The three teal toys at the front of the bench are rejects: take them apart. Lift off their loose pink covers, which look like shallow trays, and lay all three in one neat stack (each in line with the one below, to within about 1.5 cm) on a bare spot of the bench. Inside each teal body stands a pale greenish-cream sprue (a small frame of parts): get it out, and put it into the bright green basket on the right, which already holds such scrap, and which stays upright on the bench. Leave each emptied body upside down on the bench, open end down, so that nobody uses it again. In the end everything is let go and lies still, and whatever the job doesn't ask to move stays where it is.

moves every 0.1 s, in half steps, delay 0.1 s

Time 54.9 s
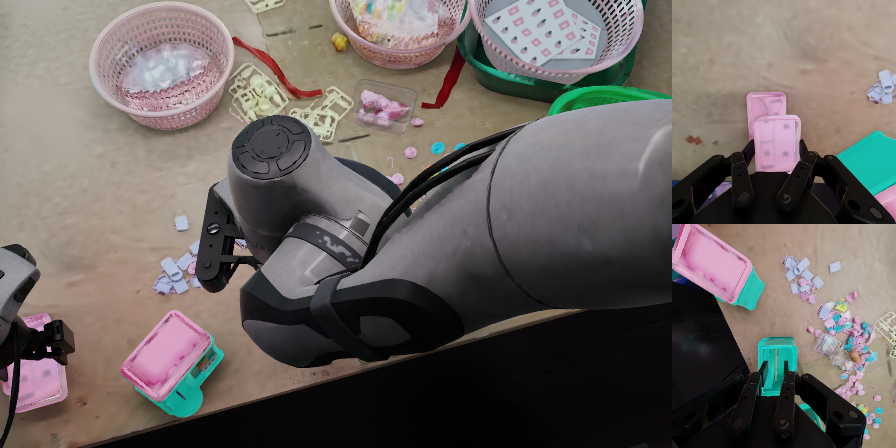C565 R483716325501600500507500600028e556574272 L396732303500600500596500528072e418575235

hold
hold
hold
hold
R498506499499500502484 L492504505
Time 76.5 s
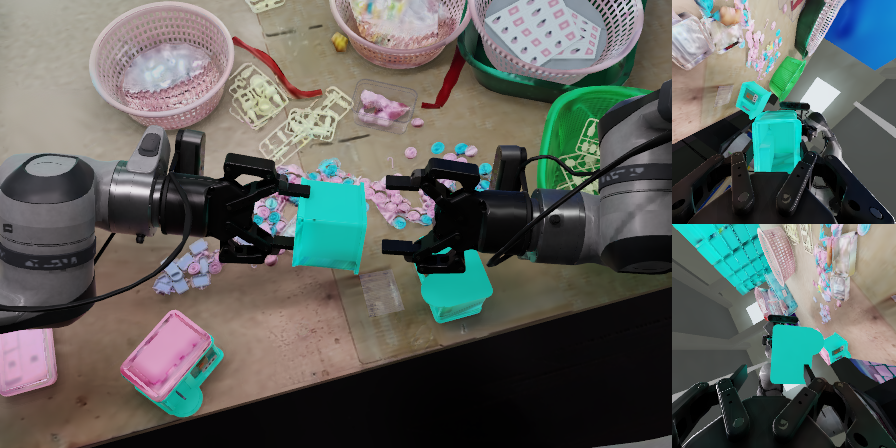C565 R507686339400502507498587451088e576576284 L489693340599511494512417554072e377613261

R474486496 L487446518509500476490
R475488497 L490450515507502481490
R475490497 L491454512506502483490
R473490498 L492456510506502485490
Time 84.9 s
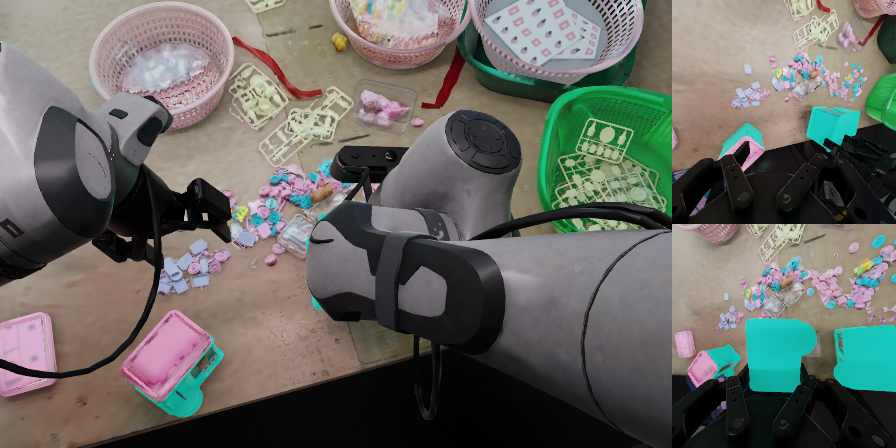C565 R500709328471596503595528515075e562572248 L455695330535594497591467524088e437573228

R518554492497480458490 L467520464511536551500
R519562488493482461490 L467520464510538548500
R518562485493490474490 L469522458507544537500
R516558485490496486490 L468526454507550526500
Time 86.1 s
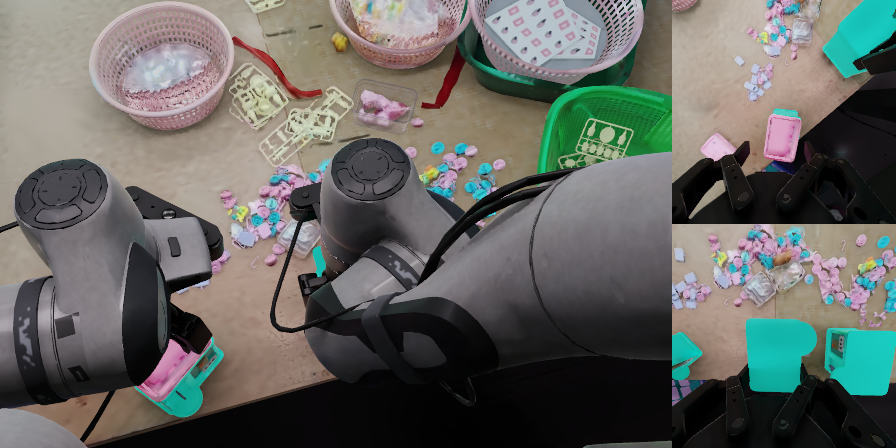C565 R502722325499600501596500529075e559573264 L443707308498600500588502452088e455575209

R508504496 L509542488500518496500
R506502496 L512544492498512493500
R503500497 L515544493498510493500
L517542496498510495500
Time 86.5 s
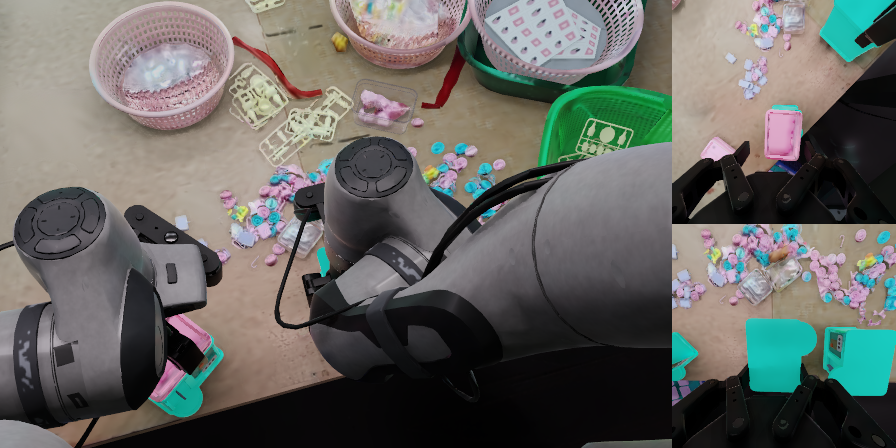C565 R504723325500600500596500528075e559573265 L441711305497600501584503445088e453574210

L517540496498510495500
L514536497497508497500
L511536498497508497500
L509534499497508497500
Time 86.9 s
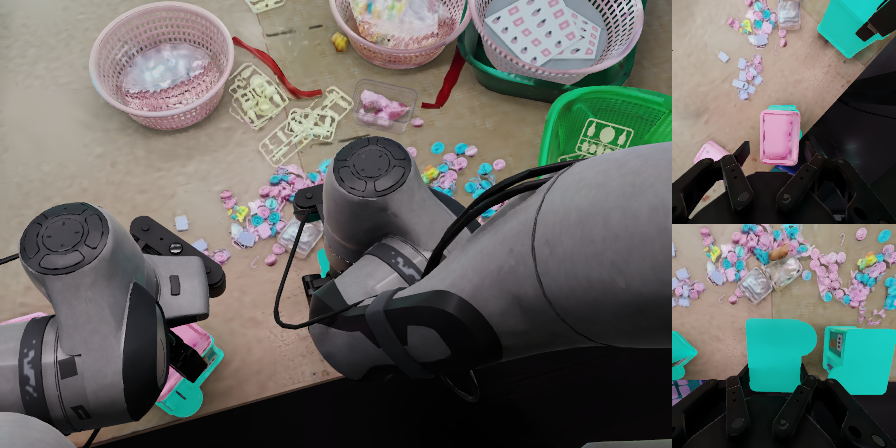C565 R504723324500600500596500528075e559573265 L442715304498600502582502443088e451574212

L508528501497506497500
L510522502497506497500
L510518502497504497500
L510516502497504497500
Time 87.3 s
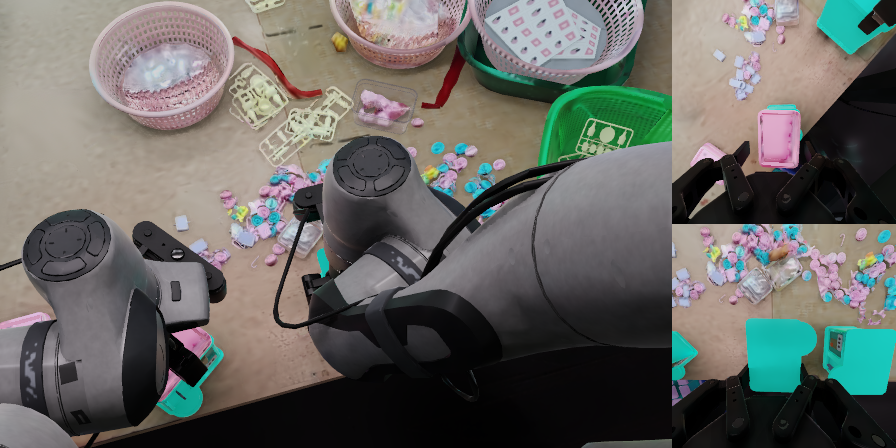C565 R504723324500600500596500528075e559573265 L442717304499600501582502442088e449573215

L509514504497504497500
L509514504497504497500
L509512504
L509508504
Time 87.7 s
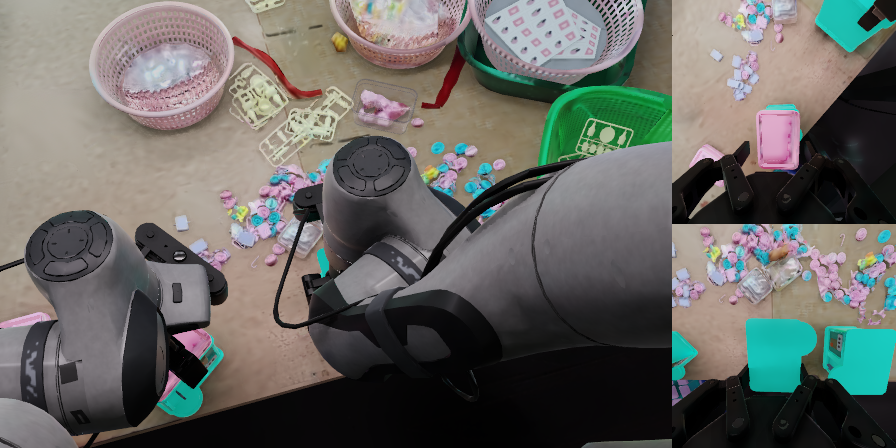C565 R504723324500600500596500528075e559573265 L442718304499600501581502441088e448573216

L509504505
L506498507
L504496506
L501496503
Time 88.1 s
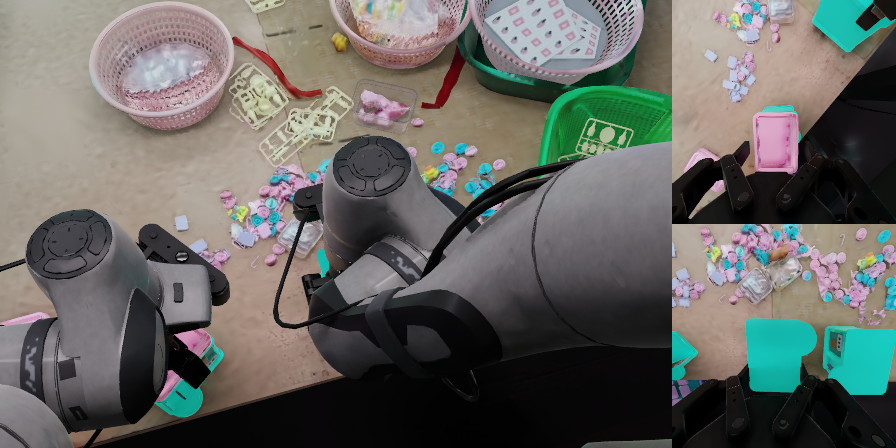C565 R504723324500600500596500528075e559573265 L443719304501600500580500440088e446573218

hold
hold
L497498497
L497498497
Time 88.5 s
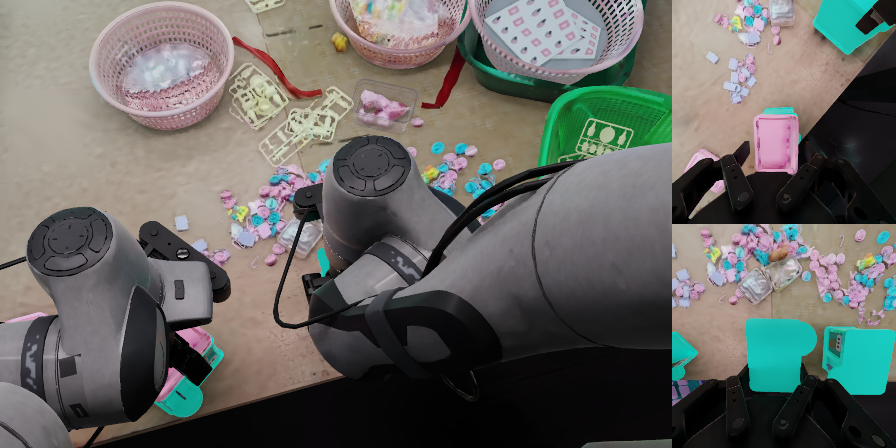C565 R504723325500600500596500528075e559573265 L443719305501600500580500441088e446573219

L497498497
L497498497
L497498497
L497498497
L497498497
L499498497
L500500496
L500500496
L500500496
L500500496
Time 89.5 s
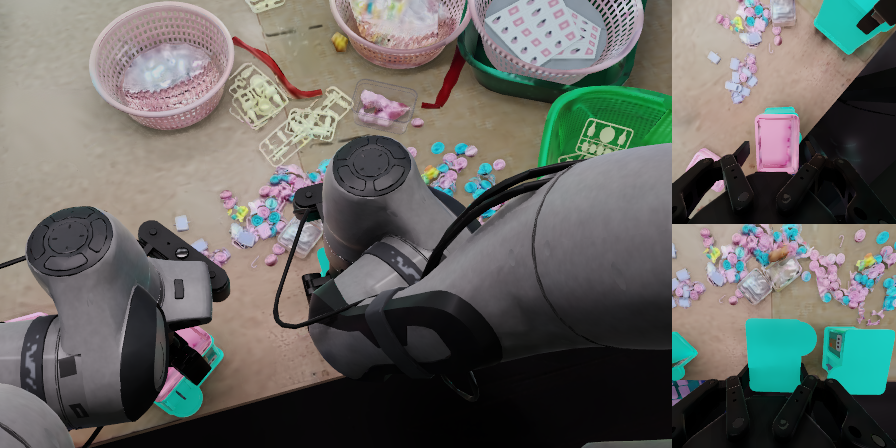C565 R504723325500600500596500528075e559573265 L443719305500600500581500441088e446573218

hold
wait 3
R501506496 L500502500
R502510494
R501514492 L500504500
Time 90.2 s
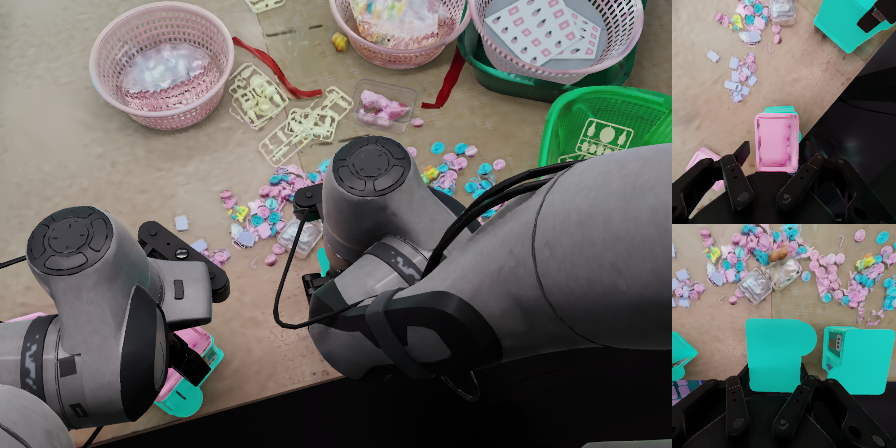C565 R504723325501600500596499528075e559573265 L443719305500600500581500441088e446573218

R501516492 L500504500
R496514494 L500506500
R493512495 L499506502
R490510498 L501506503
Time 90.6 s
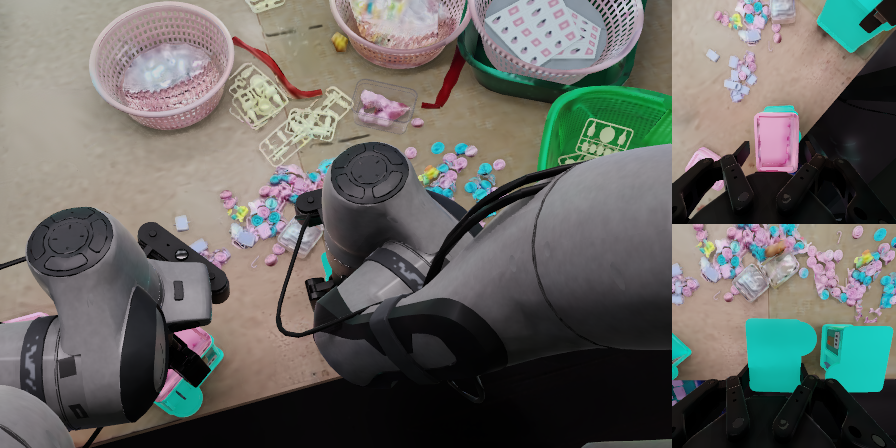C565 R505724324503600500596497528075e559573265 L442719304500600500581500441088e446573218

R490510498 L500506504
R489510500500500506490 L502508505
R489510500500500506490 L502508505
R491510501500500506514 L502510505
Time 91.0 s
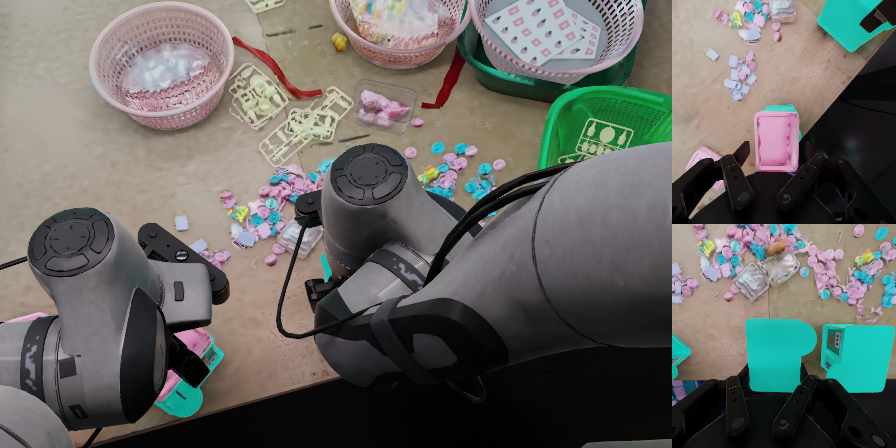C565 R505724324502600500596498528075e559573266 L442719304499600500581500441088e446573218

R496508500499500504514 L502510505
R499506502499500502514 L502510505
R501502503500500500509 L504512508
L504512508
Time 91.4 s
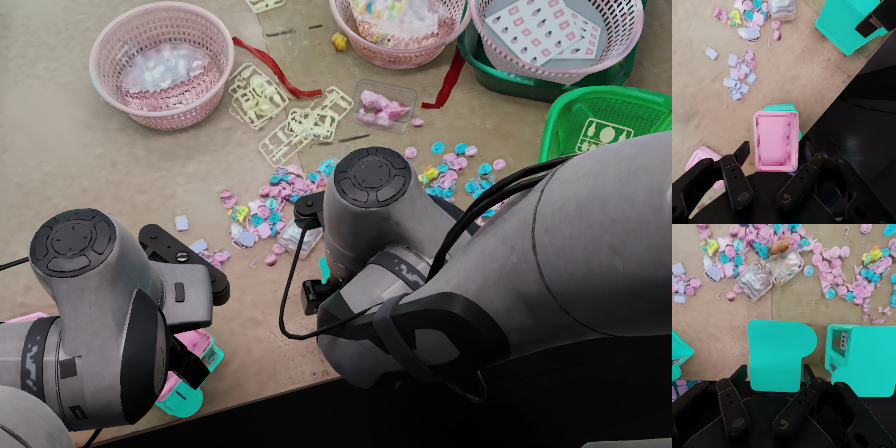C565 R504725323500600500596500529088e559573268 L442719304499600499580500441088e446573218

L503510510
L502510511
L500508511
R499488502 L500508511503500497460
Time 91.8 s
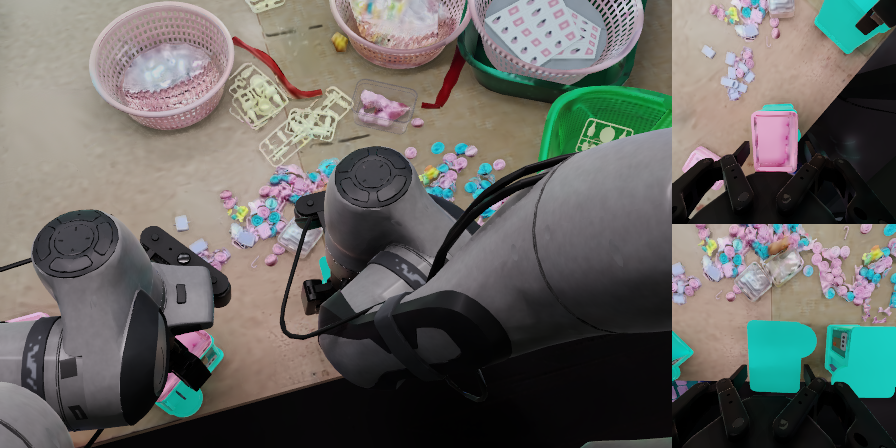C565 R504726323500600500596500529088e560573268 L442720303499600499580500441088e445573219

R499478502 L501506509503500499460
R496458500 L502506505501500498460
R491436496 L502504505501500498460
R474422488501498498500 L501494503501500498460
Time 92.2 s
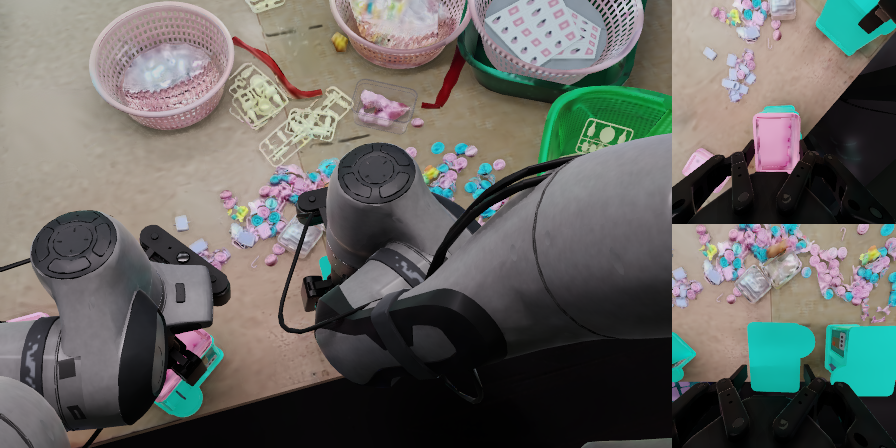C565 R504724324499600500596501526088e559573266 L442721304500600499580500441071e444573220

R458412480501500498500 L499484502501500498460
R440422471501510498500 L485466501501498498460
R428436464501520498500 L473448498501496498490
R419458459498532499460 L451444494500484500490
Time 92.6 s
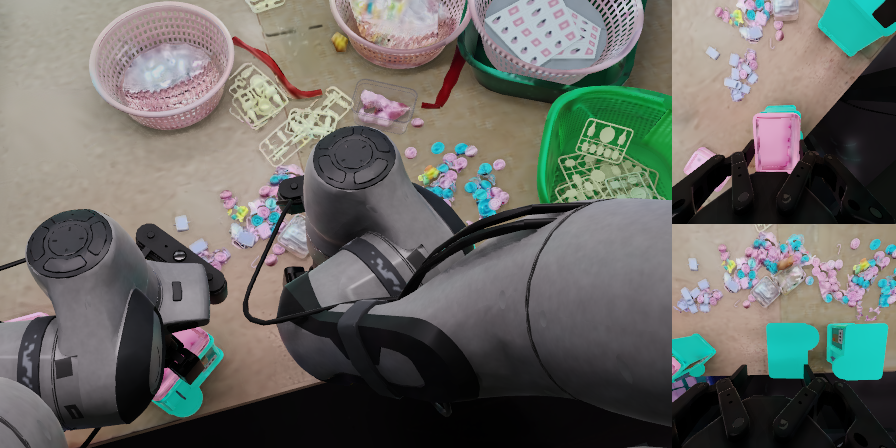C565 R497714323499600501597500523088e557572255 L441720304500600500581500442071e445573219

R412476454496540499460 L436444493500470500490
R411488452494544500460 L426456492500460500490
R410494455494544500460 L419470487501452498490
R408496459492544499462 L416486485501448498490
